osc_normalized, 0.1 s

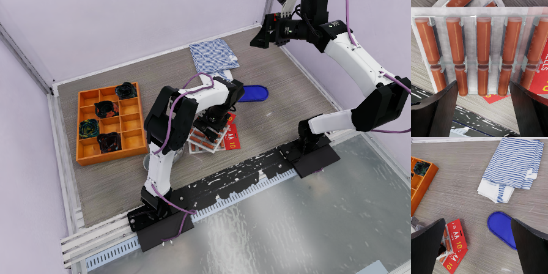R 324 -237 306, 83 39 -40, 28 -91 -31, 90. L 180 5 58, 22 20 -96, 61 -79 -3, 71. Camera -265 248 873, 47 -21 -86, -42 -91 0

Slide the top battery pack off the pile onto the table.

[0.000, 0.000, 0.000, 0.000, 0.000, 0.000, -0.99, -0.002, 0.001, -0.014, 0.000, 0.000, 0.000, -0.35]
